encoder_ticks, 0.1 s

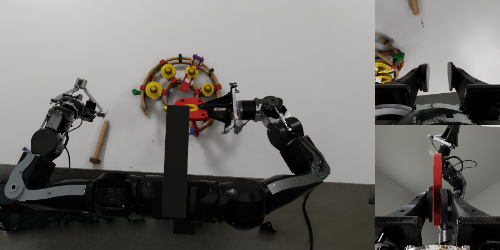R joints 29 45 -52 86 -16 20 66, 255 -39 260, -10 99 14, -72 3 -69, 10. L joints 0 -69 15 105 -65 2 51, 277 313 151, 46 -9 -88, 22 98 2, 31. Camera 10 -17 1560, 15 1 -99, 7 -100 0
2376,2556,1454,3028,1869,2279,2798,10,2045,1261,2220,3239,1308,2072,2633,31

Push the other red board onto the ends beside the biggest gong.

2376,2556,1454,3028,1870,2279,2798,0,2036,1267,2231,3232,1343,2060,2585,31
